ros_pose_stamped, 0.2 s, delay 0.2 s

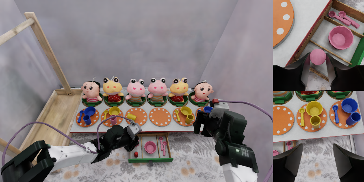R 265 -354 257, 86 -8 -50, -9 -100 1, 66. L 265 -45 89, 46 -76 -45, -85 -52 1, 34. Camera -68 -24 810, 70 -3 -71, -1 -100 3
right_pose: {position: {x: 0.2647, y: -0.3544, z: 0.2574}, orientation: {x: 0.866, y: -0.038, z: 0.498, w: 0.025}}
right_gripper: {position: 0.0660}
left_pose: {position: {x: 0.2654, y: -0.0449, z: 0.0886}, orientation: {x: 0.746, y: -0.413, z: 0.454, w: 0.260}}
left_gripper: {position: 0.0343}

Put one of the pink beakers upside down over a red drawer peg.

right_pose: {position: {x: 0.2647, y: -0.3544, z: 0.2576}, orientation: {x: 0.866, y: -0.038, z: 0.498, w: 0.025}}
right_gripper: {position: 0.0664}
left_pose: {position: {x: 0.2655, y: -0.0434, z: 0.0660}, orientation: {x: 0.745, y: -0.413, z: 0.455, w: 0.259}}
left_gripper: {position: 0.0000}
